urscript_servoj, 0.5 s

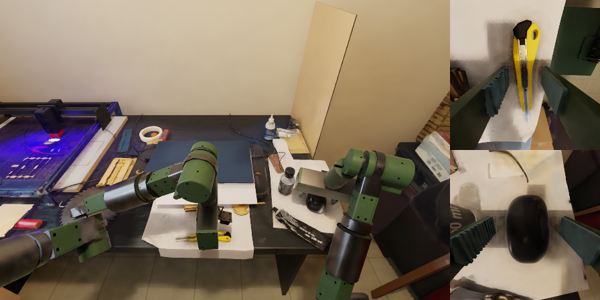R joints 126 -109 -85 -114 -32 120 -2, 548 -284 27, 42 -15 -90, -33 -94 0, 86. L joints -137 -99 162 -106 -50 120 -9, 430 38 18, 0 0 -100, -100 -3 0, 42. Torso joints 572. Base. Head 0 40. Camera 137 -1 559, 77 0 -64, -1 -100 0
servoj([2.1958, -1.8965, -1.4799, -1.9967, -0.5643, 2.0867, -0.0352]) # right
rq_move(0) # right
servoj([-2.3931, -1.7304, 2.8295, -1.8532, -0.8769, 2.0996, -0.1529]) # left
rq_move(130) # left
set_torso([0.572])
set_base([0.000, 0.000, 0.0000])
set_head([0.0002, 0.6969])

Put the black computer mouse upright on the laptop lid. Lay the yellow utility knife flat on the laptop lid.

servoj([2.1947, -1.8965, -1.4799, -1.9967, -0.5637, 2.0843, -0.0355]) # right
rq_move(131) # right
servoj([-2.3922, -1.7300, 2.8299, -1.8530, -0.8760, 2.0985, -0.1520]) # left
rq_move(240) # left
set_base([0.000, 0.000, -0.0001])
